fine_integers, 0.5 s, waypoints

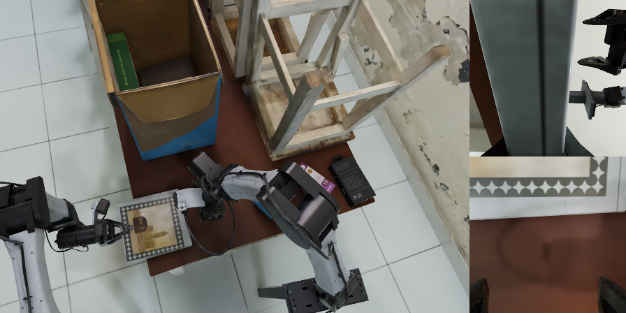R 296 -33 103, -1 32 -95, 100 7 1, 77. L 279 192 31, 1 -100 -9, 0 -9 100, 22. Camera 61 5 1075, 36 -16 -92, -19 -98 10
29569,-3324,10298,-19636,-21194,-3419,7710,27889,19193,3086,16583,74,26,2231

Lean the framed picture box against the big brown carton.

28781,-5494,15715,-18457,-19855,-5517,7600,28293,18182,11673,16822,-2315,1804,0
